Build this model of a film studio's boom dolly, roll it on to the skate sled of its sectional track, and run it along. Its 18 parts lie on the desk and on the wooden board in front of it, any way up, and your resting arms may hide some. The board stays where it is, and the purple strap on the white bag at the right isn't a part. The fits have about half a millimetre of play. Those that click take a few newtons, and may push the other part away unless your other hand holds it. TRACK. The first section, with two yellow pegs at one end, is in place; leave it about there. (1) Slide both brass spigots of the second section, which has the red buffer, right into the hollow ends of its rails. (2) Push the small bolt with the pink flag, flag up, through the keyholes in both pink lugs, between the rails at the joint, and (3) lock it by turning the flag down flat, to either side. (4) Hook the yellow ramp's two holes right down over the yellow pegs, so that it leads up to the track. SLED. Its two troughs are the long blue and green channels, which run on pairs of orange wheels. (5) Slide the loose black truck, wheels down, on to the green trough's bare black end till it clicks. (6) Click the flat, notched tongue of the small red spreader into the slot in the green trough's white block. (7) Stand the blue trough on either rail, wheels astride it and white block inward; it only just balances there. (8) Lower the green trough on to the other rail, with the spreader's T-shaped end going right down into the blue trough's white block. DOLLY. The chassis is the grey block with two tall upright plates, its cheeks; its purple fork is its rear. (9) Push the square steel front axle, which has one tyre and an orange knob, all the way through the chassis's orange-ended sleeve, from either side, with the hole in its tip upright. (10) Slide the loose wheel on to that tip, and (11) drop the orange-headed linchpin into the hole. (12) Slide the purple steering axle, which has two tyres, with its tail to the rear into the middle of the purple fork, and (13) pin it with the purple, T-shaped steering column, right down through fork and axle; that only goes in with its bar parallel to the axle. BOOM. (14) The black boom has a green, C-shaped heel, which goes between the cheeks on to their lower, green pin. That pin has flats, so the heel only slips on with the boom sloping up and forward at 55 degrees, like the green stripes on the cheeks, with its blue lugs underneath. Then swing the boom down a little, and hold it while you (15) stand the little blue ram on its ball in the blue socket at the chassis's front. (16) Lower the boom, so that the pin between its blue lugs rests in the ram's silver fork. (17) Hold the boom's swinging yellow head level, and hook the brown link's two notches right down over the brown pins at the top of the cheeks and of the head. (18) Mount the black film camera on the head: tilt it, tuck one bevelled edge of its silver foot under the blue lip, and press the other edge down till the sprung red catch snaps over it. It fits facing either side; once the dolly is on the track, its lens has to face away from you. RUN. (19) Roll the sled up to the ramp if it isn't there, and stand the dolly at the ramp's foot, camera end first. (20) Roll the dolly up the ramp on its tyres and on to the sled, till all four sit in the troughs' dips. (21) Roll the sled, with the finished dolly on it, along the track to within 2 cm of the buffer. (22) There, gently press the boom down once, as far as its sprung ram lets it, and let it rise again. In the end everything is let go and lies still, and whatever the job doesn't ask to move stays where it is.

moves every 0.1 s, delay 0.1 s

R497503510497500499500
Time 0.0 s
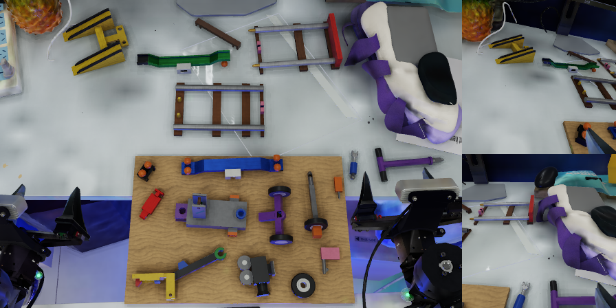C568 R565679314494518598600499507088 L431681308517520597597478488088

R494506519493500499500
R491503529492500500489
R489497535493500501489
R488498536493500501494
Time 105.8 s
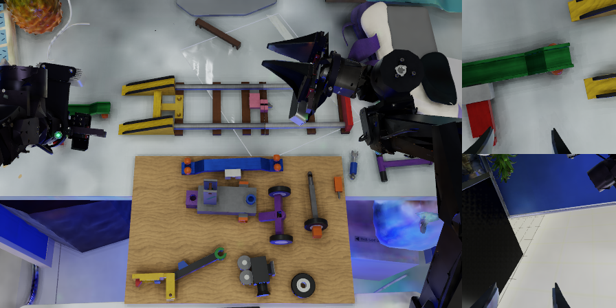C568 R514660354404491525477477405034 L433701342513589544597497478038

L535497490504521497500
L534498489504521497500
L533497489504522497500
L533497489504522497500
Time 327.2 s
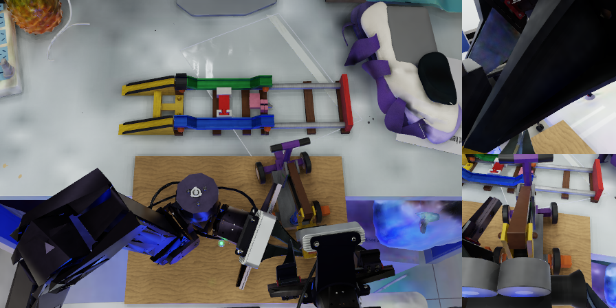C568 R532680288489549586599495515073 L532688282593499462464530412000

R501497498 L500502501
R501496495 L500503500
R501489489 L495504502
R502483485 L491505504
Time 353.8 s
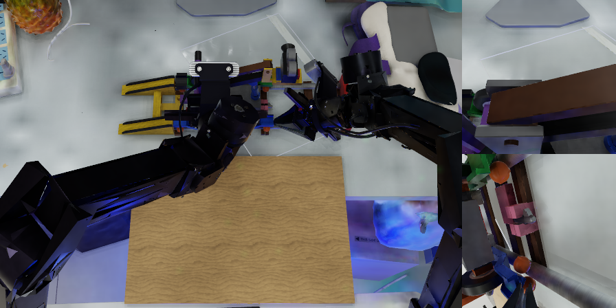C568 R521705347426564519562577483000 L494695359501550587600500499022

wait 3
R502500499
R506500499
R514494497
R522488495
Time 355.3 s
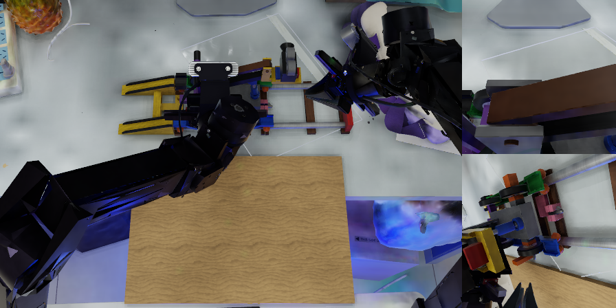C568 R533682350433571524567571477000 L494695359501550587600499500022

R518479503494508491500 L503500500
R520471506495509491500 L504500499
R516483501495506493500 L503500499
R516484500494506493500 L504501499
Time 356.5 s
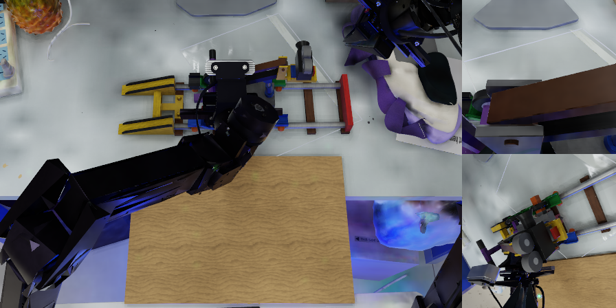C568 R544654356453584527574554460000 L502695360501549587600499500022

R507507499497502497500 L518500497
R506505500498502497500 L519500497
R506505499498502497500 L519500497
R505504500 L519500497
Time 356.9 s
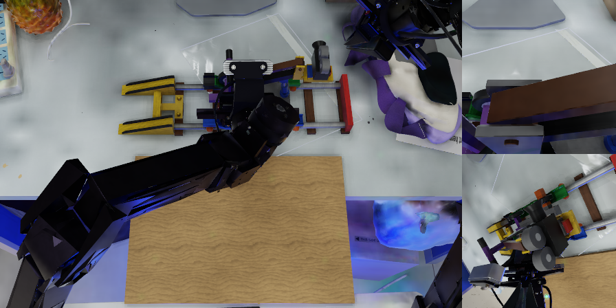C568 R544655355455585526575552459000 L509695360501549587600499500022

R503503500 L518500497
R502502500 L518500497
L518499497
L518499497
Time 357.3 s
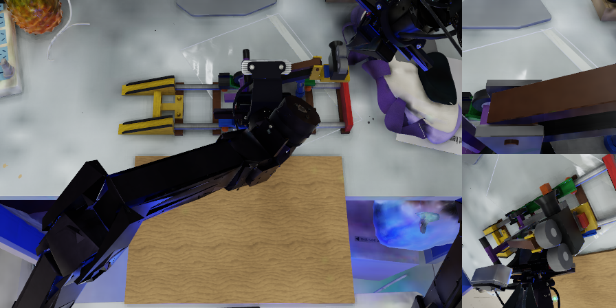C568 R545656355456586526575551457000 L516695360501549587600499500022

L516499497
L511499497
L509499497
L509499497
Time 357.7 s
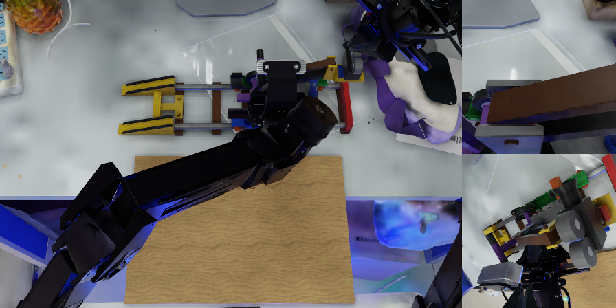C568 R545656355456586526575551457000 L521695360501550587600499500022

L509499497
L508499497
L508499497
L507499497
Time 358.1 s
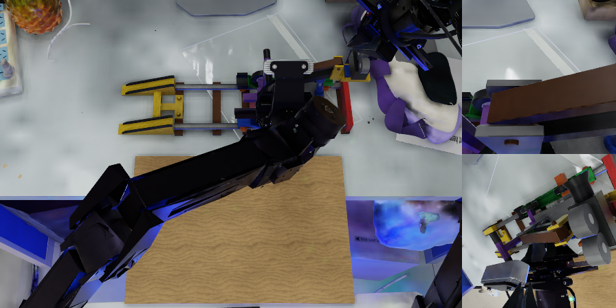C568 R545656355456586526575551457000 L524695360500550587600499500022

L506499497
L505499497
L504499497
L503499498
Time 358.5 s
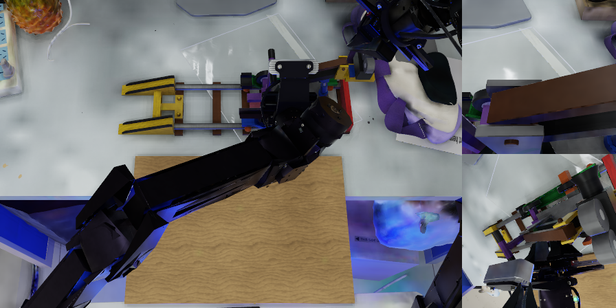C568 R545656355456586526575551457000 L526695360500550587600499500022

L502499497
L501499497
L501499497
L501499498
L501499498
L501499498
L501499498
L501499498
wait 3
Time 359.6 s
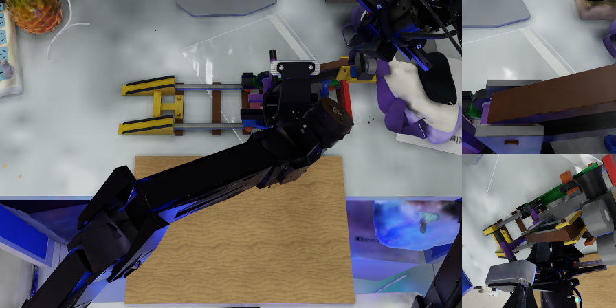C568 R545656355456586526575551457000 L526695360500550587600500500022

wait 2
R498507501
R495515503
R493520504
R493517505502500501500
R494514505
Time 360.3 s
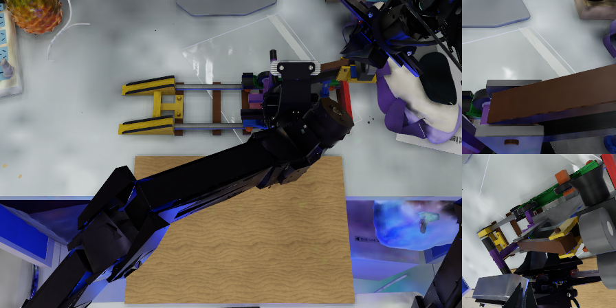C568 R544663356457587524575550456000 L526695360500550587600500500022

R496507504
R496506502
R497506501
R497506501
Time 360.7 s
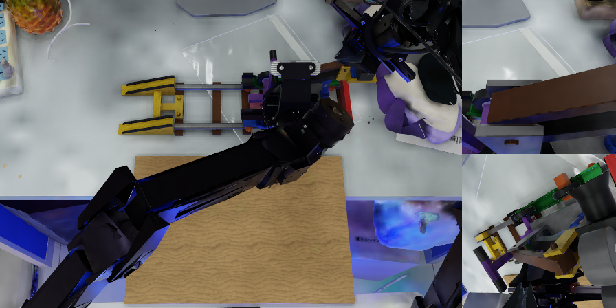C568 R543668357456586525574550456000 L526695359500550587600500500022

R498505502
R499502501
R498503501
R498504501
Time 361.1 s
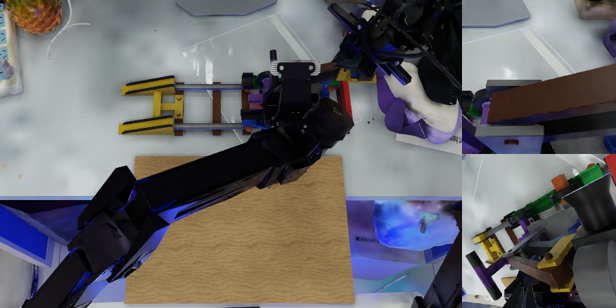C568 R542670357456586525574551456000 L526695359500550587600500500022

R498504500
hold
hold
R499497500
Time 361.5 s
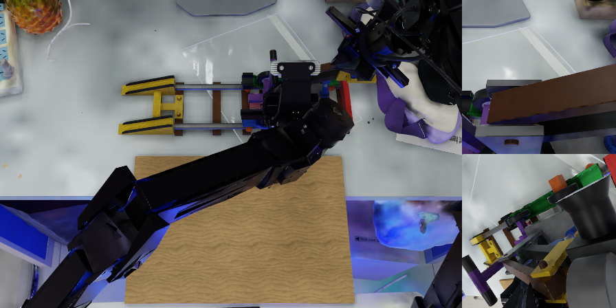C568 R542672357456586525574551456000 L526695359500550587600500500022

R499497500
R499498500
hold
hold
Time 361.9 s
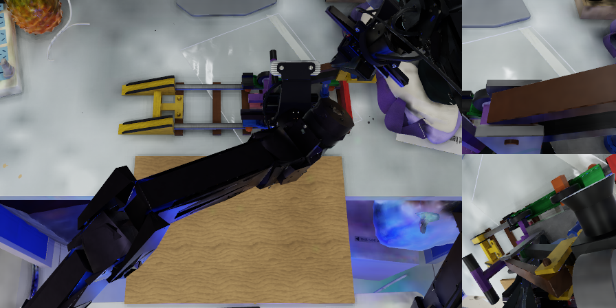C568 R542671357456586526574551457000 L526695359500550587600500500022

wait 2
R500501500
R500502500
R501503500
R501504500
R501504500
R502505500
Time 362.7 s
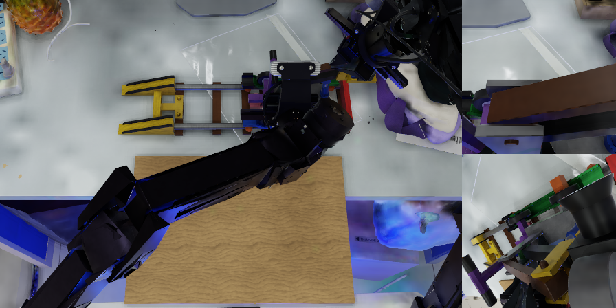C568 R542672357456586526574551457000 L526695359500550587600500500022

R503506500
R503506500
R504507499500500500500
R504507499
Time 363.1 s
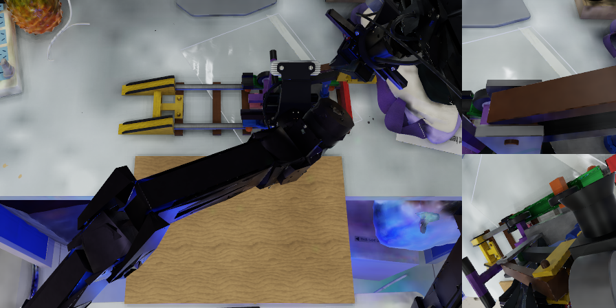C568 R542673358455585527574552457000 L526695359500550587600500500022

R504507499
R504507499
R503507499
R503507499
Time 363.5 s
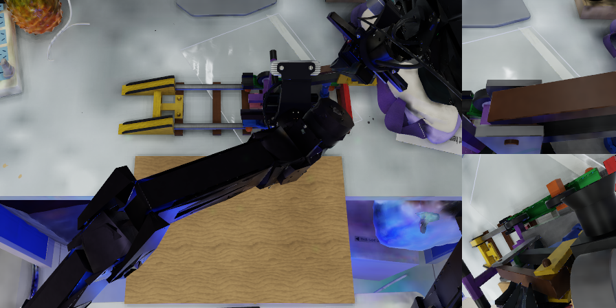C568 R543675358455585527574553458000 L526695359500550587600500500022

R502506499
R502506499
R502506499
R503506498
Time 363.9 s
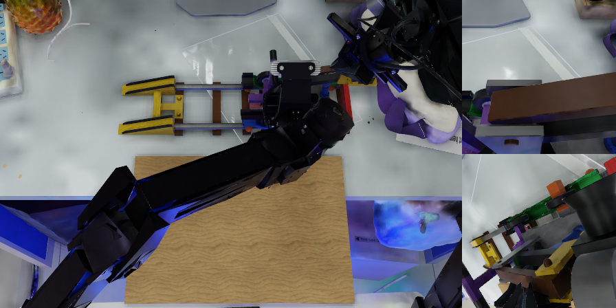C568 R543675358454585528573553458000 L526695359500550587600500500022

R503506498
R503505498
R502505498
R502505498
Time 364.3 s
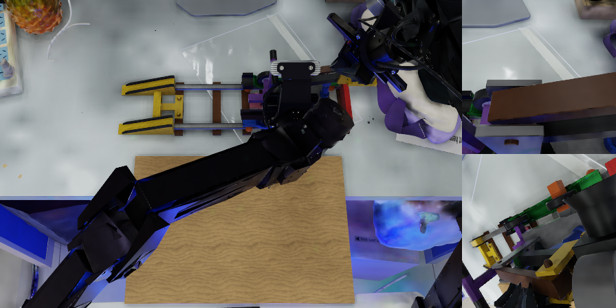C568 R543675358454584528574554459000 L526695359500550587600500500022

R502504498
R502504498
R502504498
R502504499
R502504499
R502503499
R502503499
R502503499
R502503499
R502503499
R502503500
R502503499
R502503499
R502503499
R502503499
R502504499
R502505499
R502506499
R503507498498501498500
R503508498497501498500
R503508498497501498500
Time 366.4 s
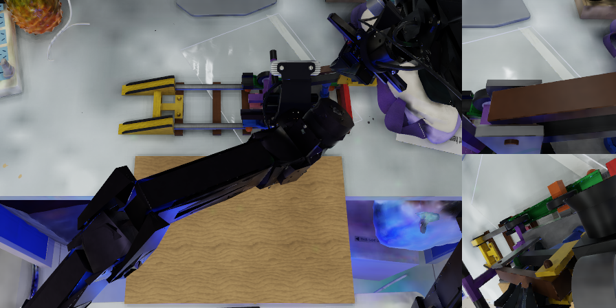C568 R543675358454584528573554459000 L526695359500550587600500500022

R503508499498501498500
R503508499
R503508498498501498500
R503508498498501498500
R503508498498501498500
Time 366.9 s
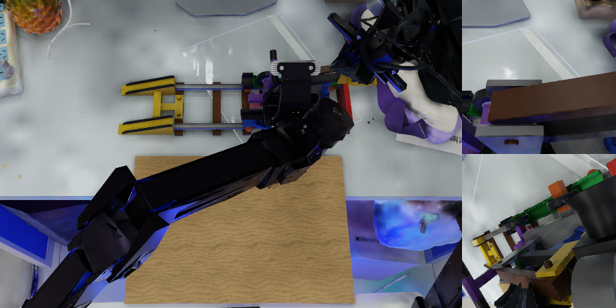C568 R543675358453584528573554459000 L526695359500550587600500500022

R503508498498501498500
R503508498497501497500
R503508498497501497500
R503508498498501497500
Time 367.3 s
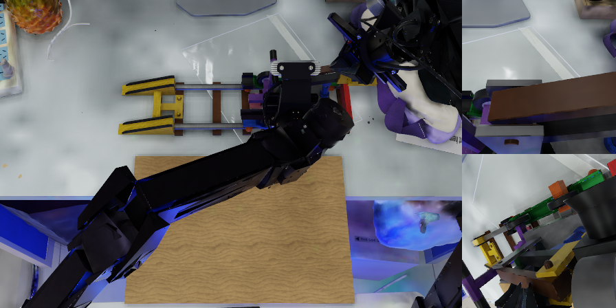C568 R543675358453584528573555459000 L526695359500550587600500500022

R503508498498501497500
R503508498498501497500
R503508499498501497500
R503508499498501497500
R503508498498501497500
R503507498498501497500
R503506499498501497500
R503503499498501497500
R503501499498501497500
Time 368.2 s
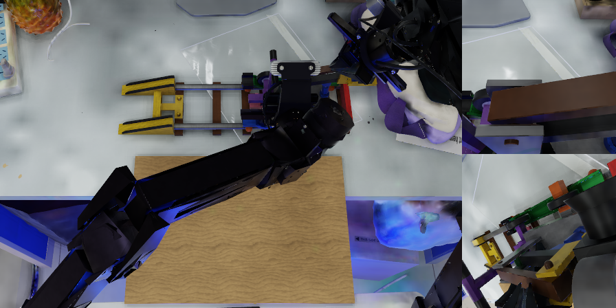C568 R543675358453584528573554459000 L526695359500550587600500500022

R503500499
R502498499
R501496499
R500495500
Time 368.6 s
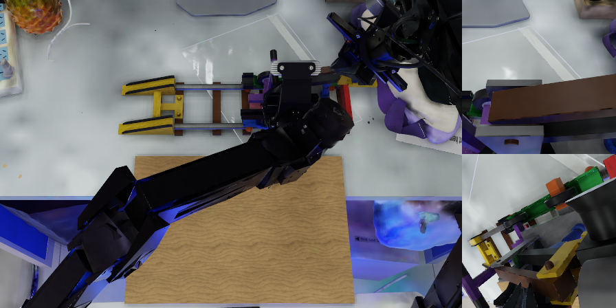C568 R543675357455585526574552458000 L526695359500550587600500500022

R499493501
R498492501
R497490502
R496488502
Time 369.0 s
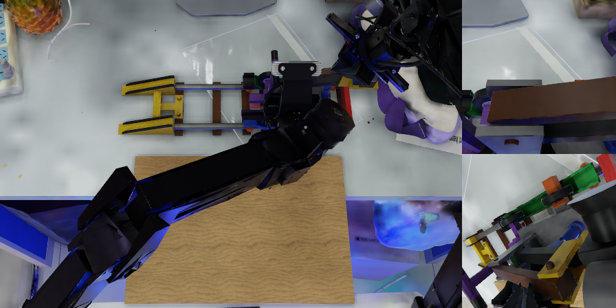C568 R543675357457587524575549456000 L527695359501550587600500499022

R496484503503500502500
R495480503503500503500
R497471503504499503500
R499465502504499504500
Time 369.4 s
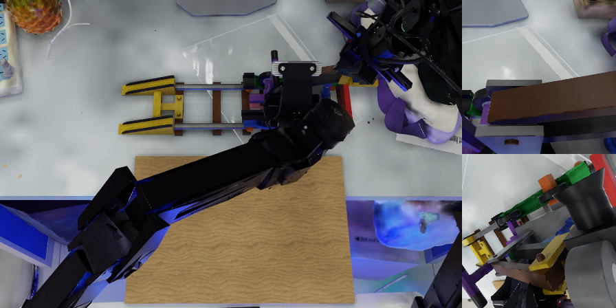C568 R544673356459588523576547455000 L527695359501550587600500499022

R509459500505499504500
R517458497504498504500
R517463496504498505500
R511469497504498505500
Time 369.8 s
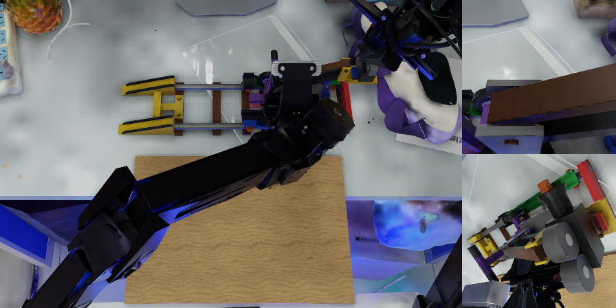C568 R551662355461589524576546453000 L526695359501550587600500500022

R500478500505497505500
R494484503505497505500
R490487504505497505500
R491486505506498505500
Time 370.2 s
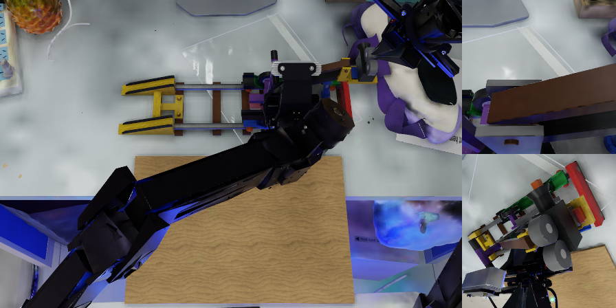C568 R555659354460589522576545453000 L526695359501550587600500500022

R491486505506498505500
R491486505506498505500
R493488504505499504500
R496492503504499502500
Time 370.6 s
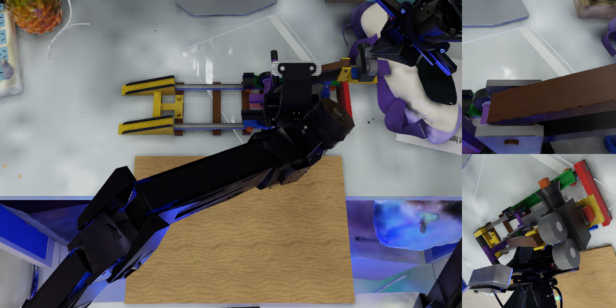C568 R554658354457587524575549455000 L526695359501550587600500500022

R498496502
R499498501
hold
hold
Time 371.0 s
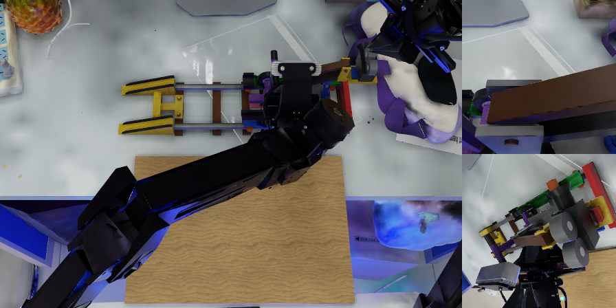C568 R553656355456586526574551457000 L526695359500550587600500500022

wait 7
L500499500500500500514
L500499500500500500508
L500500500500500500506
hold
hold
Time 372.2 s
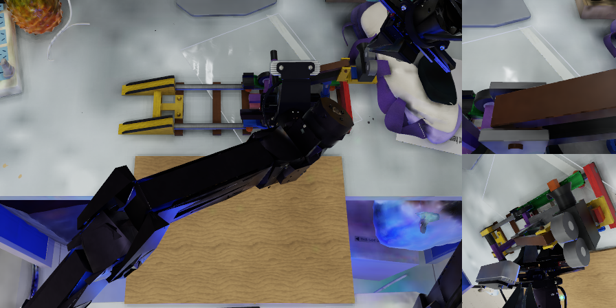C568 R553656355456586526574551457000 L526695359500550587600500500030

hold
L501498497
L501497495
L500495492
L499492490
L499490486
L499489483
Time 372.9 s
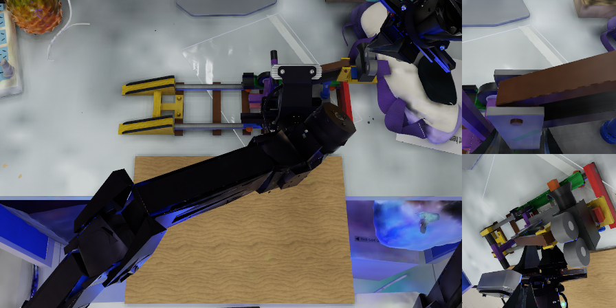C568 R553656355456586526574551457000 L526694356500550587600500500030

L497485477
L495481473
L489473472
L483469473
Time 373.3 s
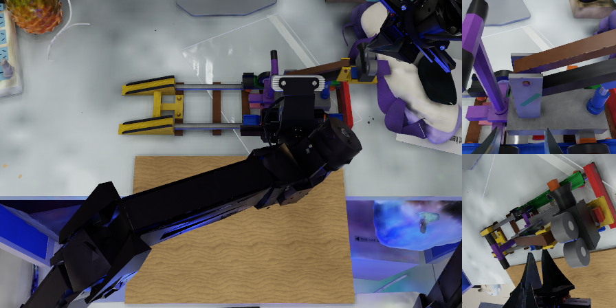C568 R553656355456586526574551457000 L525687347501550587600500499030

L483473479
L486480485
L492492492
L496499497
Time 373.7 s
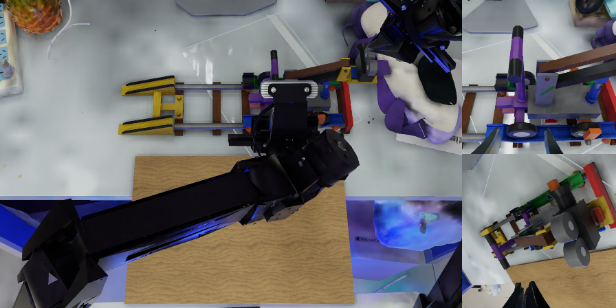C568 R553656355456586526574551457000 L521677340501549587600499500030

L499501499
hold
hold
hold
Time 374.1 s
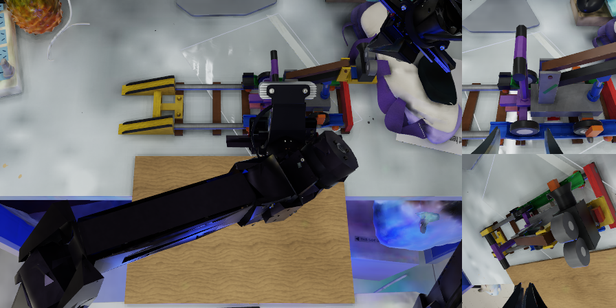C568 R553656355456586526574551457000 L520677339501549587600500500030

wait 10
R500500500500500500540
R500500500500500500540
R500500500500500500534
R500500500500500500514
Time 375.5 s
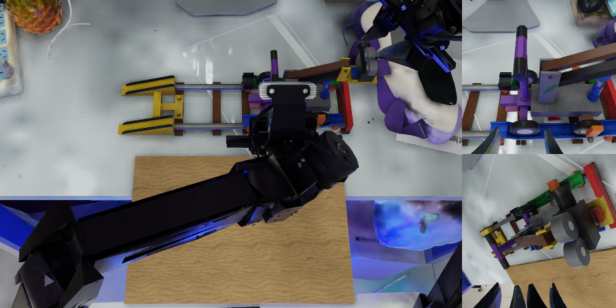C568 R553656355456586526574551457035 L520677339500549587600500500030

hold
hold
hold
hold
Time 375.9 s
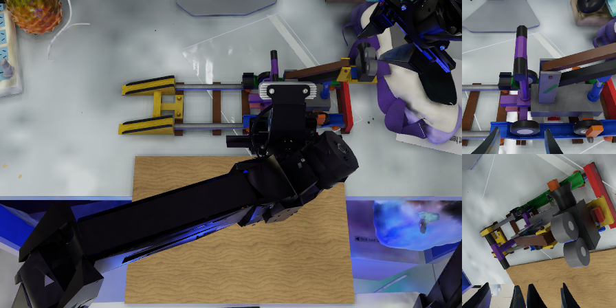C568 R553656355456586526574551457044 L520677339500549587600500500030

hold
hold
hold
hold
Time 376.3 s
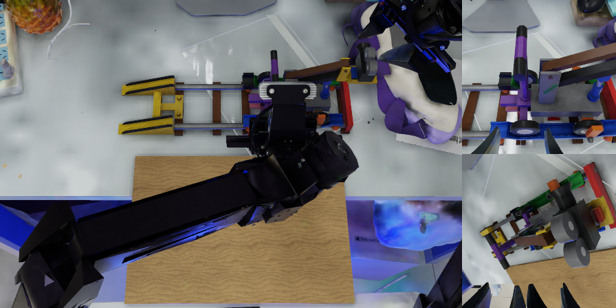C568 R553656355456586526574551457044 L520677339500549587600500500030

hold
hold
hold
hold
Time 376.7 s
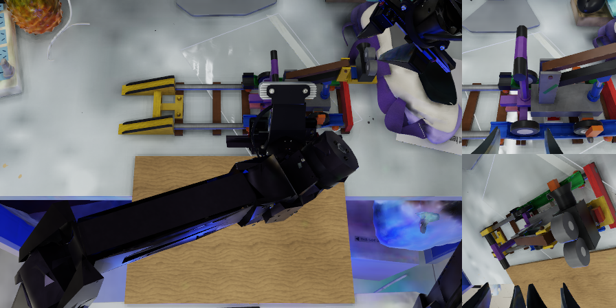C568 R553656355456586526574551457044 L520677339500549587600500500030

hold
hold
hold
hold
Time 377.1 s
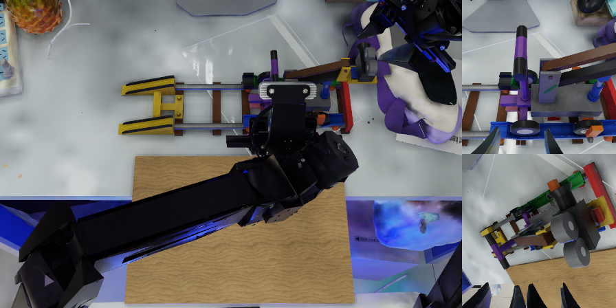C568 R553656355456586526574551457044 L520677339500549587600500500030

done
